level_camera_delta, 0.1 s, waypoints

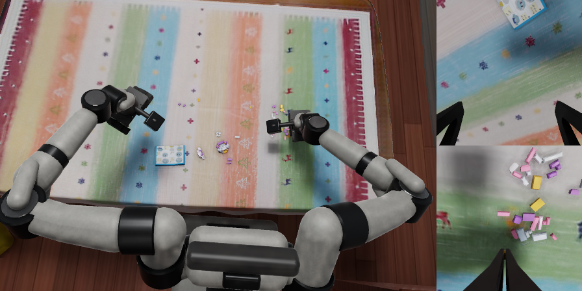R 263 1182 403, 0 100 1, -5 -1 100, 2. L -246 1037 406, 0 100 0, -53 0 -85, 89. Camera 1221, 0 96 29, 100 0 0

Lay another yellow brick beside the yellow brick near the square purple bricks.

R501500498498501500498 L499500499500500500501
